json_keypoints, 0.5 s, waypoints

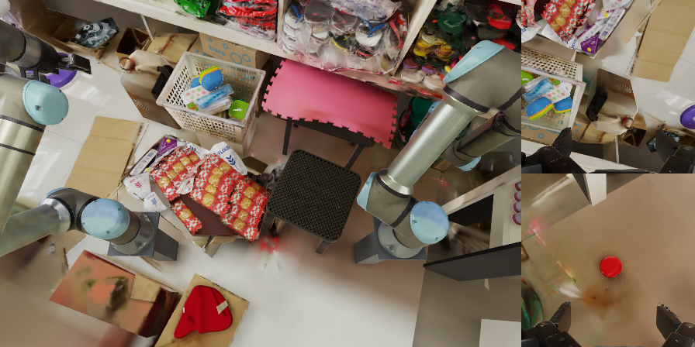R 387 -663 -136, -13 -10 -99, -62 79 0, 88. L 372 545 422, 47 1 -88, -3 100 0, 87. Camera -223 -5 1064, 40 2 -92, 2 -100 -2
{"right": {"points": [401.9, -651.3, -17.4, 420.0, -705.1, -136.0, 353.8, -620.3, -135.8]}, "left": {"points": [315.0, 543.4, 527.4, 370.0, 598.8, 421.7, 373.8, 491.5, 421.9]}}

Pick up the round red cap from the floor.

{"right": {"points": [380.4, -656.1, -185.3, 402.9, -715.3, -300.6, 316.9, -650.7, -300.4]}}
